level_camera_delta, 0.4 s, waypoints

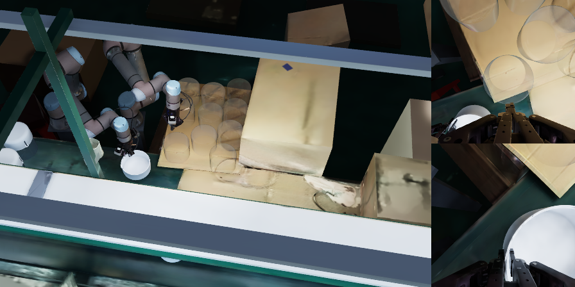R -525 2209 1502, 0 100 1, 58 1 -82, 10. L -252 2014 1550, -8 99 -15, 87 0 -49, 0. Camera 2299, 0 81 58, 100 0 0

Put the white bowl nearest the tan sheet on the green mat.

R460516525500500500490 L500500500
